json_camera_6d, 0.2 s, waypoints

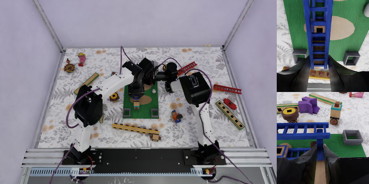R 7 -73 1058, -100 0 0, -1 -87 49, 11. L -11 20 978, 1 29 96, 100 -4 0, 31. Camera 944, -1 -51 -86
{"right": {"position": [0.007, -0.073, 1.058], "rotation": [0.002, -0.494, -0.869, -0.006, -0.869, 0.494], "gripper": 0.011}, "left": {"position": [-0.011, 0.020, 0.978], "rotation": [-0.038, -0.955, 0.294, 0.999, -0.039, 0.003], "gripper": 0.031}}

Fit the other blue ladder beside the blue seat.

{"right": {"position": [0.008, -0.072, 1.060], "rotation": [-0.004, -0.504, -0.864, -0.008, -0.863, 0.504], "gripper": 0.000}, "left": {"position": [-0.011, 0.011, 0.983], "rotation": [-0.072, -0.963, 0.260, 0.997, -0.071, 0.012], "gripper": 0.000}}
